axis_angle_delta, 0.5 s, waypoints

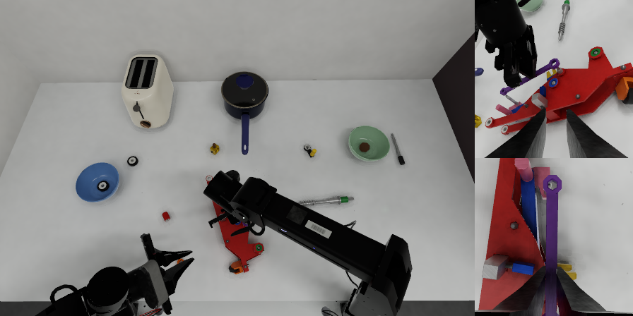R 258 2 87, 25 8 -96, 46 -89 5, 9. L 124 116 164, 48 -77 -42, -83 -26 -49, 14. Camera 56 -1 805, 44 1 -90, 0 -100 -1

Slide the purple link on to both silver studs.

right position: 0.0 0.2 -0.6; rotation: 0.53 -0.85 -0.01 0.3; gripper: 0.0
left position: 0.0 0.0 0.0; gripper: 1.4
